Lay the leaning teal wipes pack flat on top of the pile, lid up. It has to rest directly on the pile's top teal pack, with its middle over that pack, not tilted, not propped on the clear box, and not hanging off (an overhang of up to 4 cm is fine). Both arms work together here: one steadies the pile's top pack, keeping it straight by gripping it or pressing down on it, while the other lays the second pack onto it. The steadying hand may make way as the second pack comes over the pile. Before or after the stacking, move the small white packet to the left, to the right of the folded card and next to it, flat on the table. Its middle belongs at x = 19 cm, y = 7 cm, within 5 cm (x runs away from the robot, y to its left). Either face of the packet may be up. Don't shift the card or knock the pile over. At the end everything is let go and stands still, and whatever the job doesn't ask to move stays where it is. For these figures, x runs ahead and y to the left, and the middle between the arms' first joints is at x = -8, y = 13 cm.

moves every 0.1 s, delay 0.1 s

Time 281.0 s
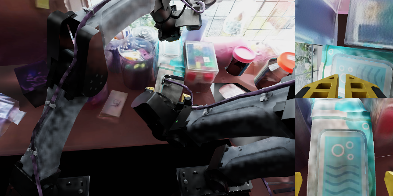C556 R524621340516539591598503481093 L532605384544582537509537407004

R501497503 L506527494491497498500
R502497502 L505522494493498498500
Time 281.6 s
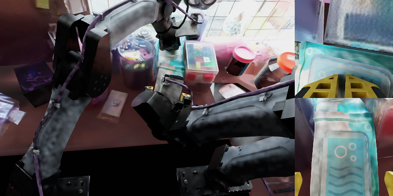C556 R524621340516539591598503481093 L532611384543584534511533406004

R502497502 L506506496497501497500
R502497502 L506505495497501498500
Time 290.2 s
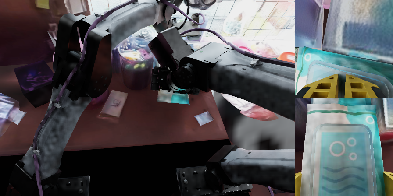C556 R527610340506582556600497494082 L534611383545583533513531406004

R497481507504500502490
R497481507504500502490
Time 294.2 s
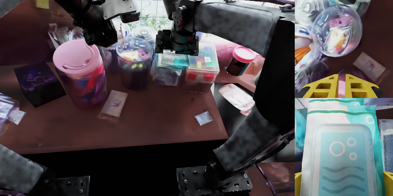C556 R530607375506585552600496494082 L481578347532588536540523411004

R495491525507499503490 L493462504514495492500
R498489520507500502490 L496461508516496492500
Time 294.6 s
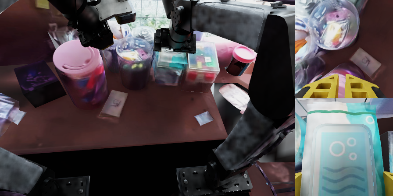C556 R529608377505585553600497496082 L480578345531589535541520411004

R499487514505501503490 L497460510517496492500
R499487514505501503490 L497460510517496492500
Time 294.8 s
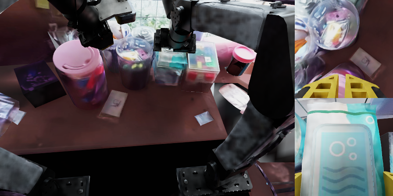C556 R529608378505585553600497496082 L480579345531589534541520411004

R499487514505501503490 L497460511518497492500
R499487514505501503490 L497459511518497492500
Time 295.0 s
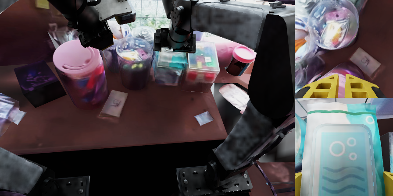C556 R529608378505585553600497496082 L480579345531589534541520411004

R499487514505501503490 L497460511518497492500
R499487514505501503490 L497459511518497492500
R499487514505501502490 L497459511518497492500
R499488512505501502490 L497459511518497492500
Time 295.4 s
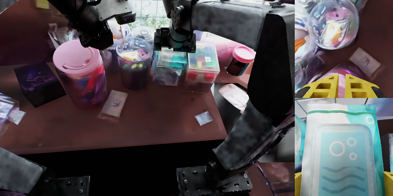C556 R529608379505585553600498495082 L480579345531589534541520411004

R498488509505501502490 L497459511518497492500
R498488507505500502490 L497459511518497492500
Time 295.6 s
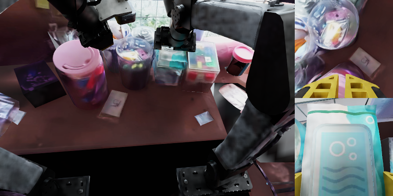C556 R529608379505584553600498495082 L480578345531588535541520411004

R498488507505500501490 L498461511517497492500
R498488507505500501490 L501467512516498493500
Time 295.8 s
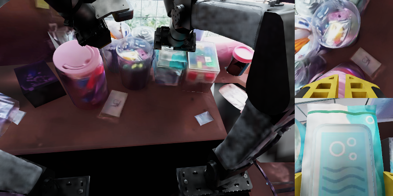C556 R529608379504584553600498495082 L478574344532586539543523413004

R498488506505500501490 L504477513513499495500
R498488506505500501490 L504483515510499496500
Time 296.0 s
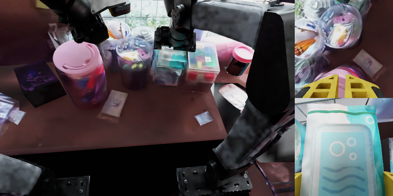C556 R529608379504584553600498495082 L478572344534585542544525414004

R498488506505500501490 L504486514509499497500
R498488506505500501490 L504486514509500497500
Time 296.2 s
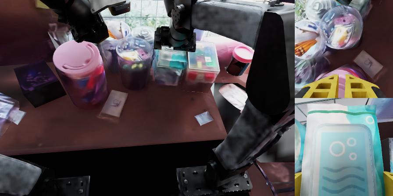C556 R529608379504584554600498495082 L478572344534584542544525414004

R498488506505500501490 L504486514509500497500
R498489506504500501490 L504486514509500497500
R498489505504500501490 L504486514509500497500
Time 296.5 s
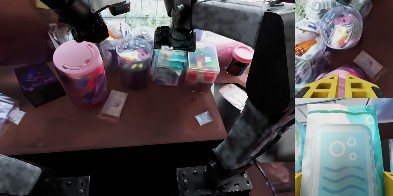C556 R529608380504584554600498495082 L478572344534584542544525414004

R499490504503500501490 L504486514509500497500
R499490504503500501490 L504486514509500497500
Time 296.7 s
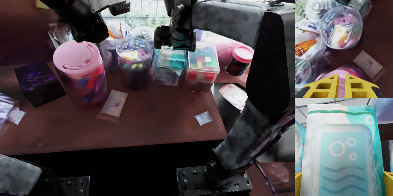C556 R529608380504584554600499495082 L478572344534584542544525414004

R499490504503500501490 L503487513508500497500
R499490504503500501490 L503488510507500498500
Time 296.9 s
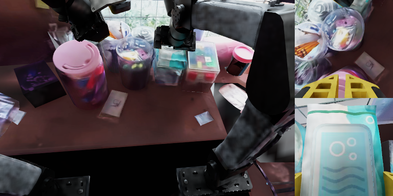C556 R529608380504584554600499495082 L479571346535583544545527415004

R499490504503500501490 L502491507505500498500
R499490504503500501490 L502492505504500499500
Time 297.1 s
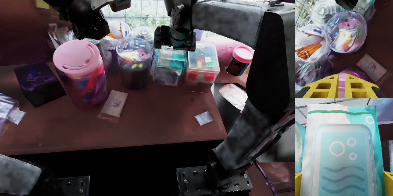C556 R529607380504584554600499495082 L479571347535582545545528415004

R499490503503500501490 L502493504504500499500
R499491503 L501493504504500499500
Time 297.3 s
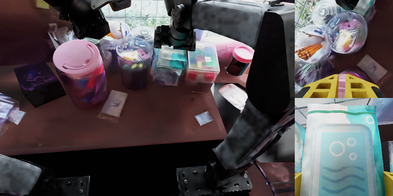C556 R529607381504583555600499495082 L479570347535582546545528415004

R499493502 L501493504504500499500
R499494501 L501494503503500499500
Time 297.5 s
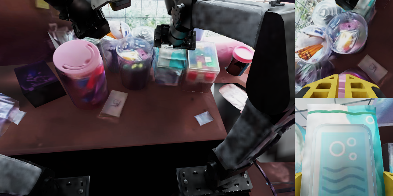C556 R529607381504583555600499495082 L479570347535581546545528415004

R499494501 L501494503503500499500
R499494501 L501494502503500499500
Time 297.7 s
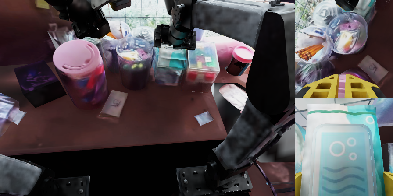C556 R529607381504583555600499495082 L479570347535581546545528415004

R499494501502500500514 L501494502503500499500
R500494501501500500512 L501494503503500499500
